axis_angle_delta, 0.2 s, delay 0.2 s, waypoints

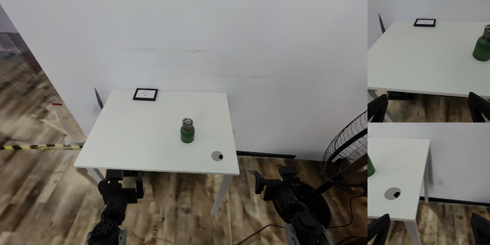R 450 -259 186, 94 -2 -35, -1 -100 1, 89. L 454 254 201, 95 1 -32, 0 -100 -2, 89. Base. Camera 154 61 798, 67 -2 -74, -4 -100 0

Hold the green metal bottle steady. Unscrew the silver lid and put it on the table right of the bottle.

left position: 0.0 0.0 0.0
base: 2.7 -0.8 2.0
